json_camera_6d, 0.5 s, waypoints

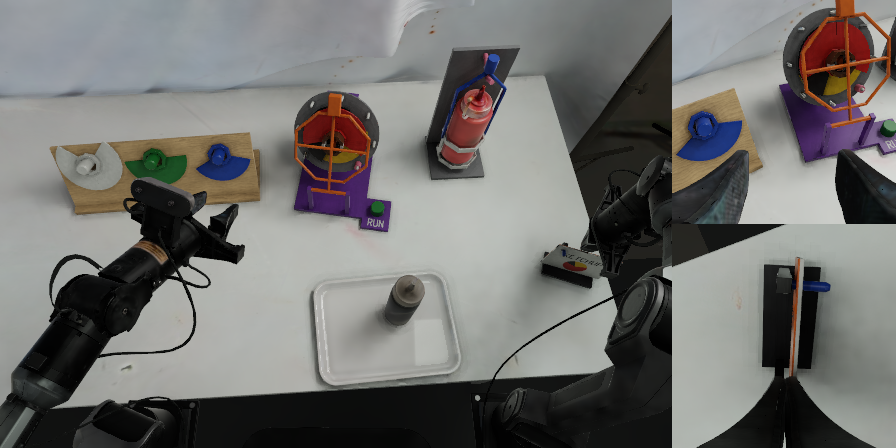R 451 38 808, 0 42 91, -28 87 -40, 0. L -176 -25 665, 35 -51 79, 92 36 -17, 46. Camera 871, -1 -42 -91
{"right": {"position": [0.451, 0.038, 0.808], "rotation": [0.961, 0.250, -0.121, -0.278, 0.872, -0.404], "gripper": 0.000}, "left": {"position": [-0.176, -0.025, 0.665], "rotation": [0.200, -0.782, -0.590, 0.915, 0.364, -0.173], "gripper": 0.046}}

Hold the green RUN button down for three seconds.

{"right": {"position": [0.403, -0.010, 0.828], "rotation": [0.999, -0.040, -0.033, 0.028, 0.952, -0.306], "gripper": 0.000}, "left": {"position": [-0.176, -0.025, 0.665], "rotation": [0.201, -0.782, -0.589, 0.915, 0.365, -0.172], "gripper": 0.046}}
